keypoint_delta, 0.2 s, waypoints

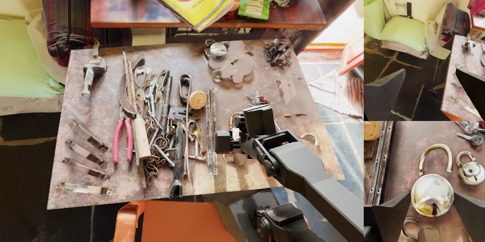R 188 546 142, -2 90 43, 100 1 3, 61. L -477 288 -26, -32 64 70, 91 0 42, 86. Camera 564, 1 94 34, 100 -1 0

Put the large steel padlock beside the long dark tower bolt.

R500500500541501501459500499 L500500500500500500500500500
